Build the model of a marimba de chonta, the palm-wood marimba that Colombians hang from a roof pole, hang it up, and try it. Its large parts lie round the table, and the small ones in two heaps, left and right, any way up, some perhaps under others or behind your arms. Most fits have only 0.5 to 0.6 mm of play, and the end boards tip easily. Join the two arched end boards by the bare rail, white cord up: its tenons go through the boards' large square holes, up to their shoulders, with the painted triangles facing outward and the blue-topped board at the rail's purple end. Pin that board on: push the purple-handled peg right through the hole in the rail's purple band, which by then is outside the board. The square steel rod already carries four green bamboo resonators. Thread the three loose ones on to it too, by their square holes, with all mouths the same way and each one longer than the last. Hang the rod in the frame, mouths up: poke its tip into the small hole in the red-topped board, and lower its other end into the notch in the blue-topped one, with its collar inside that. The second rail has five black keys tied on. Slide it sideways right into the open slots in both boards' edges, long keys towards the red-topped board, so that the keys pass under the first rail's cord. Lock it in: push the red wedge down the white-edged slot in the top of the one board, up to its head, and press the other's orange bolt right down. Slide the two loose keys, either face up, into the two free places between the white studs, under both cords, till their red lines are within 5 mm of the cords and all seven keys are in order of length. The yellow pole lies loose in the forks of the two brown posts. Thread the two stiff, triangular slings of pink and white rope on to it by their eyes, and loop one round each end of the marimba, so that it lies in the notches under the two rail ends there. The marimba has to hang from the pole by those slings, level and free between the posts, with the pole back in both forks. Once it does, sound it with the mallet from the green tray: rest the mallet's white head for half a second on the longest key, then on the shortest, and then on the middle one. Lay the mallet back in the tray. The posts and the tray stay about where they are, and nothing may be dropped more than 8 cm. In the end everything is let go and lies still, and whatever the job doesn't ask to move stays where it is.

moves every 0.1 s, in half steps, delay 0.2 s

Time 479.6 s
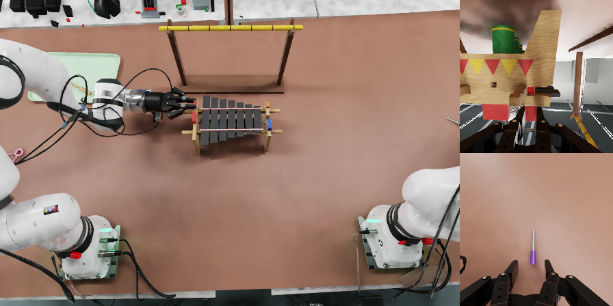C569 R741742375465591523556501583045e676611320 L466723385600501494506499600020e362622334

R498494499 L503500495
R496496499 L503500495
R496498499 L503500495
R495500497 L503500495
R495502497 L503500495
R495502497 L503500495
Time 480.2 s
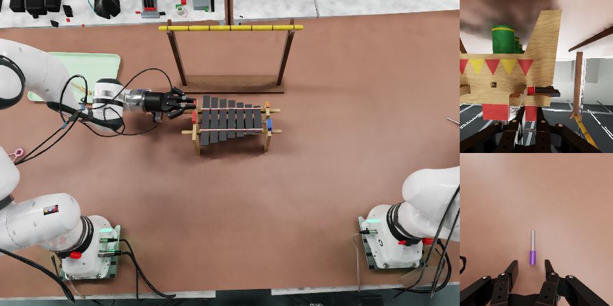C569 R741742375465591523556501583045e676611319 L466723385600501494506499600020e362622334

R497502497 L503500495
L503500495
L503500495
L503500495
L503500495
L503500495
L503500495
L503500495
R495530503499502498500 L501500498
R488558508499504498500 L502500499500500500490
R485580512501506498500 L502500499500500500515
R486594518502508499500 L502500499500500500515
